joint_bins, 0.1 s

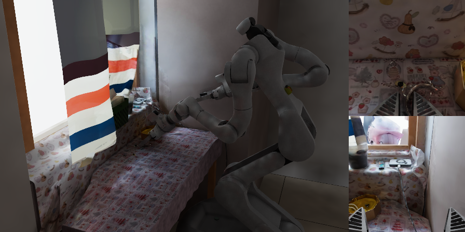R joints -128 4 9 -163 5 -16 5, 334 -275 217, 93 -4 -37, -4 -100 1, 119. L joints 56 -6 23 -114 -16 61 34, 549 24 17, 71 -5 -70, -6 -100 0, 18. Camera -281 1666 847, 34 -87 -34, -93 -36 0

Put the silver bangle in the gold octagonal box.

128 128 128 128 128 128 128 253 128 128 128 128 128 128 128 41
